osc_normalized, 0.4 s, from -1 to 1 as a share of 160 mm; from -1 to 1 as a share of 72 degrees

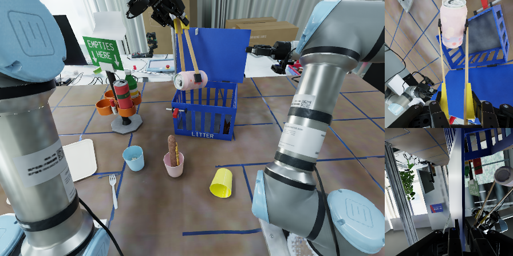R 675 -305 331, 15 99 2, -97 14 20, 13. L 608 -27 452, 2 -66 -75, 58 62 -52, 45. Camera -144 -25 651, 73 -3 -68, -6 -100 -2

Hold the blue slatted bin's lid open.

[0.000, 0.000, 0.000, 0.000, 0.000, 0.000, 0.69, 0.417, 0.541, -0.210, 0.012, 0.212, 0.254, 0.88]
